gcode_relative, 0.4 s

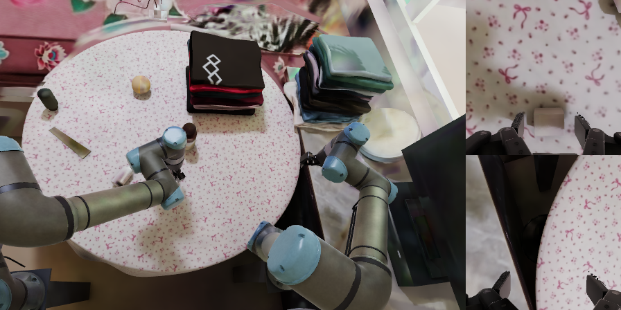R 357 -579 157, 0 0 -100, 31 95 0, 87. L 414 -31 4, -1 0 -100, 87 49 -1, 62. Camera -8 2 1128, 39 -24 -89, -10 -97 21

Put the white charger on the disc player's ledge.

T1 G91 G1 X0.0 Y0.0 Z0.0 A0.0 B0.0 C0.0 S87.6
T2 G91 G1 X11.7 Y16.5 Z77.3 A0.0 B0.0 C0.0 S87.6
